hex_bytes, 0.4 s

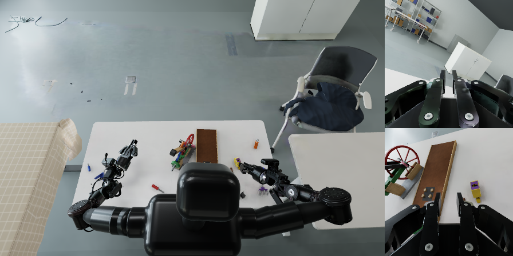R 292 1083 467, -41 64 65, 90 39 19, 29. L -314 1096 607, 32 0 95, 82 -50 -28, 13. Camera 1267, 1 84 54, 100 -2 0

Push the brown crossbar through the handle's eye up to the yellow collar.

3D3987974556A2158AAC1800800800800800800D8D
